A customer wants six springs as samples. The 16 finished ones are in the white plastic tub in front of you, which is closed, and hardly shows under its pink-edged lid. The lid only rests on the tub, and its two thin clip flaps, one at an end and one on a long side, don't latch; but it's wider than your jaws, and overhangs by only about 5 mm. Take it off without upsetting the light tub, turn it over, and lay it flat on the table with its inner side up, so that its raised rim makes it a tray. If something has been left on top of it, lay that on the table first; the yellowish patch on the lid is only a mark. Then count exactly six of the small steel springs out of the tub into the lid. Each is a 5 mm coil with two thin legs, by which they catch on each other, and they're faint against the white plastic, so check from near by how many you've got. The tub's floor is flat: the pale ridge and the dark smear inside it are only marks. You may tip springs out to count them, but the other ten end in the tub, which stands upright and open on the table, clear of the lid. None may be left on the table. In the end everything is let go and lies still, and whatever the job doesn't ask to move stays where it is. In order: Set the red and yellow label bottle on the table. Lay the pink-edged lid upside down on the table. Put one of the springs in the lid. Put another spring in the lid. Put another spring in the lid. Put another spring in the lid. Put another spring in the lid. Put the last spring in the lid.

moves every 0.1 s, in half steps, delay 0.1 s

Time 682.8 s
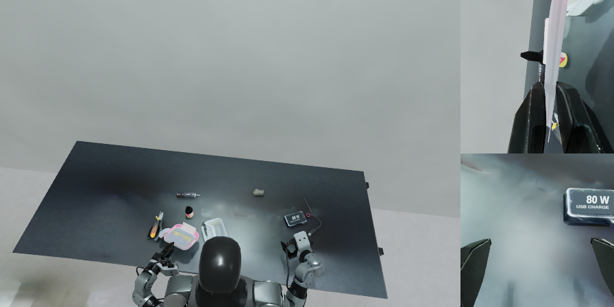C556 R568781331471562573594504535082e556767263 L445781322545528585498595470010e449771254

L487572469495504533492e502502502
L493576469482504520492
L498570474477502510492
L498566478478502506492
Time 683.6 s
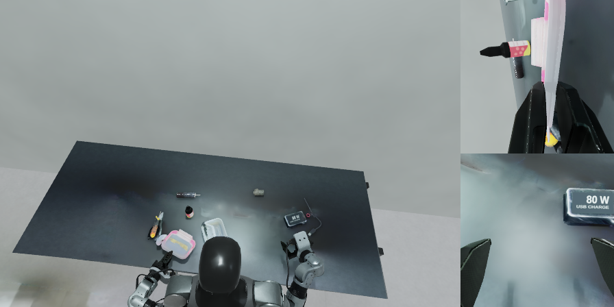C556 R568781331471562573594504535082e556767263 L442795318540538583481592467009e450772256

L502528484486502503514
L502524484486502501500
L505516486492502499511e491484473
L505508487e489480469
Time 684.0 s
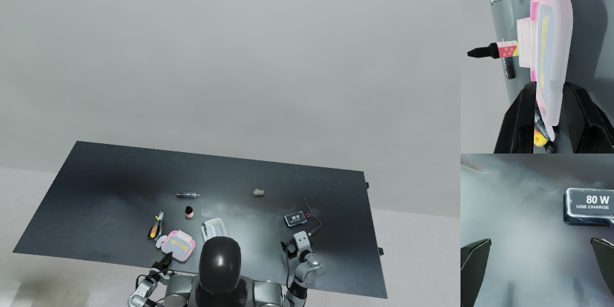C556 R568781331471562573594504535082e556767263 L441799317539544581479590461022e449772256

L503502488
L501494488
L494494478
L491494473496500500500e483470465
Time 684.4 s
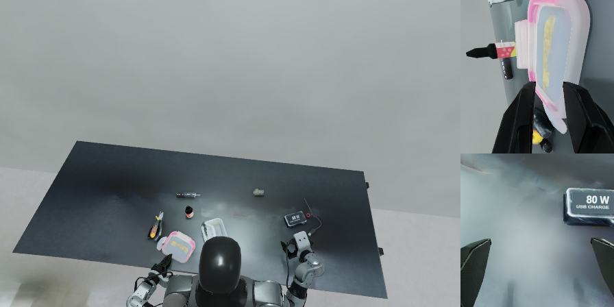C556 R568781331471562573594504535082e556767263 L441798314540543581480590461022e446768250

L494474476482498498500e470454455
L501452488473498492500
L509432505469496487500
L511432507462496485500
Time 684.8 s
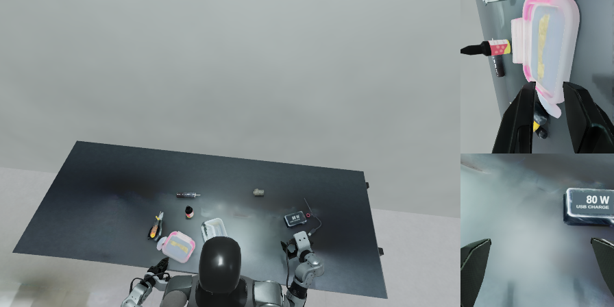C556 R568781331471562573594504535082e556767263 L438792310539556573479582448022e440759245

L517444514458494486496
L522454520458492484500
L522466524457492486500
L521474526455492488500
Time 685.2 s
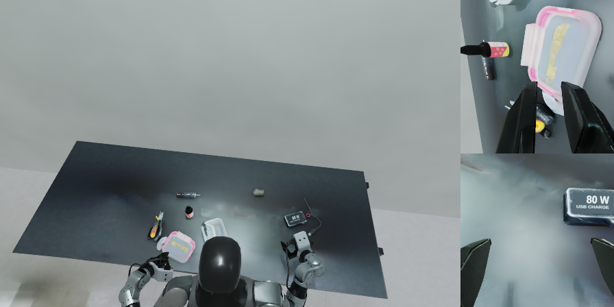C556 R568781331471562573594504535082e556767263 L441783314542570558484568429019e430749245

L519478526453492488500
L518480524453490488500
L516480525453490490500
L516482523453490490500
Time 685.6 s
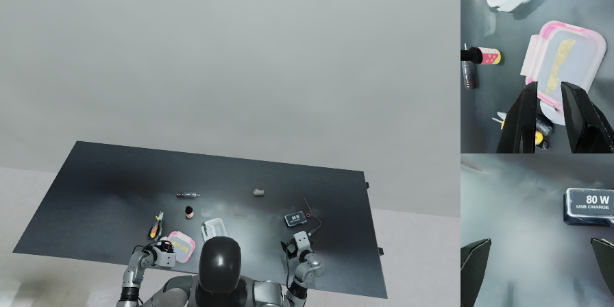C556 R568781331471562573594504535082e556767263 L445779320545581538488547413019e421742256

L514480523453492490495
L512482523451490491500
L503490514467490493500
L496500504482490496500
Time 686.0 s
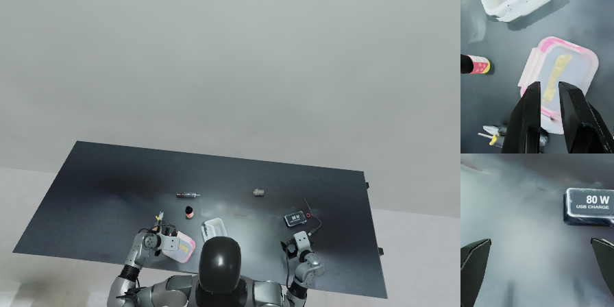C556 R568781331471562573594504535082e556767263 L448775324547586517491524403015e416737268

L494504499494494499500
L494500503
L494498505
L494498505
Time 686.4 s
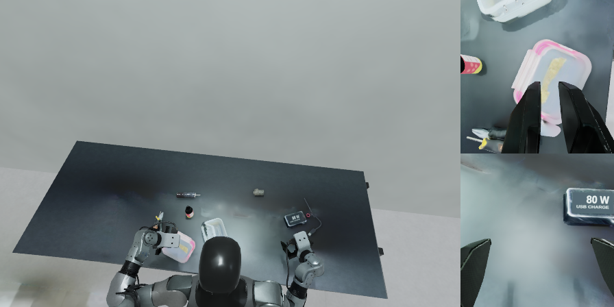C556 R568781331471562573594504535082e556767263 L448776323548586515493521403015e416735270

L494500503
L496500502
L496500502
hold
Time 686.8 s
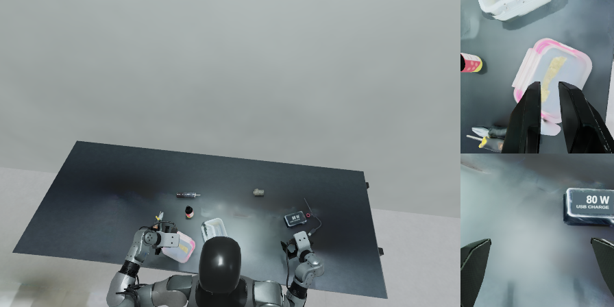C556 R568781331471562573594504535082e556767263 L448776324548586515494521402015e416736270

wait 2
L500500502502498500500e500502498
L507498505502496496500e500506500
L513498513503492490500e500510504
L522500518500488482500e501514508
L530502521500486476500e501518510
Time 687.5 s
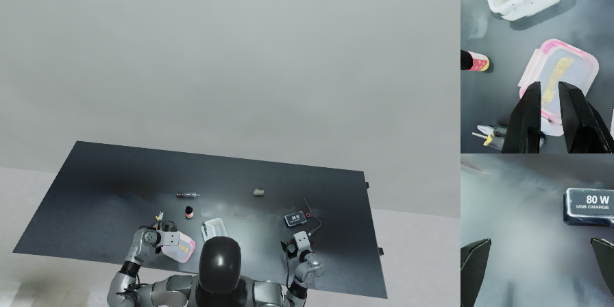C556 R568781331471562573594504535082e556767263 L449775326551584520498524403015e416737271

L537500527497482470500e503520514
L543500528495480466500e504524518
L549502532492478463500e504526524
L553504533490478463500e507528528
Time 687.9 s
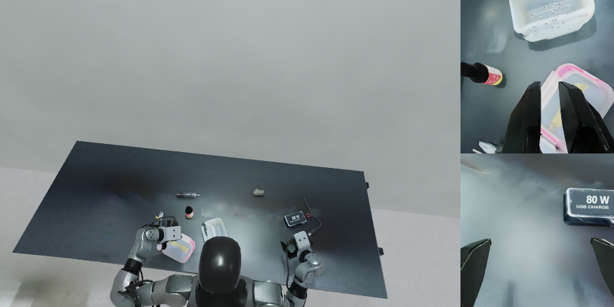C556 R568781331471562573594504535082e556767263 L456773333563573527513525404015e416741275

L557504535486478463500e509528533
L563504534483480463500e510526539
L567508530479482466500e512524545
L571512526475486468500e515522549
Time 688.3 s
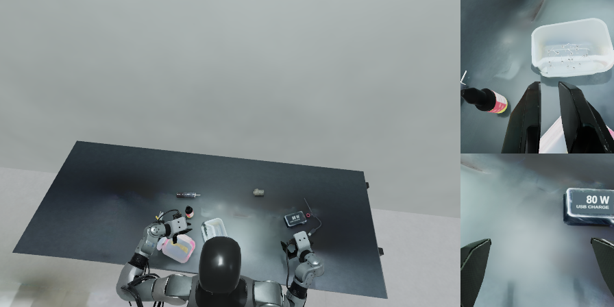C556 R568781331471562573594504535082e556767263 L466772341574560532529515406015e418746282

L576516519472488475500e519518552
L578518515470492481500e522512558
L579522505467496489500e524506560
L578526497465500495500e526500562
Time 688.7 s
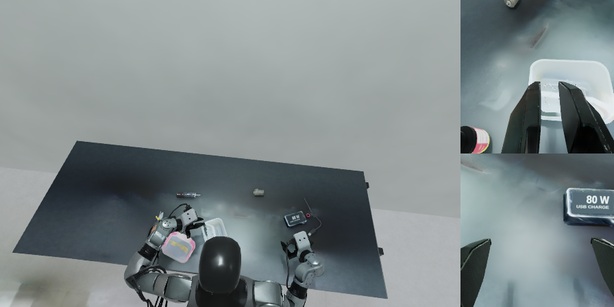C556 R568781331471562573594504535082e556767263 L479773346579553529535499407015e422748292

L573528487466504503500e528494562
L564534480469506513500e530486559
L556538473470508521500e530480559
L543540468475510528500e531474557
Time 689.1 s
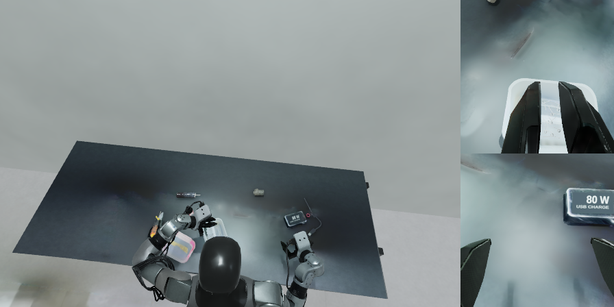C556 R568781331471562573594504535082e556767263 L492776345577561518533486407015e427746303

L529542465477510534500e533470551
L515538466482510540500e533464547
L503534470486510543500e532460543
L487534471488508545500e530458537
